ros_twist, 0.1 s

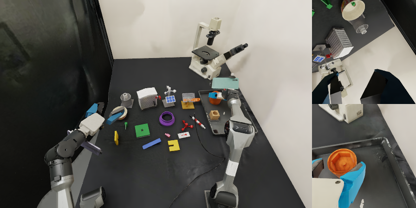R 650 -453 67, 69 -14 -71, -21 -98 -1, 97. L 331 262 282, 89 -14 -44, 36 81 46, 103. Camera -112 -6 858, 66 1 -75, 1 -100 -1

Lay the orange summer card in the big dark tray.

right_twist: {linear: {x: -0.028, y: 0.006, z: 0.029}, angular: {x: 0.00, y: 0.00, z: 0.00}}
right_gripper: {position: 0.097}
left_twist: {linear: {x: 0.000, y: 0.000, z: 0.000}, angular: {x: 0.00, y: 0.00, z: 0.00}}
left_gripper: {position: 0.104}
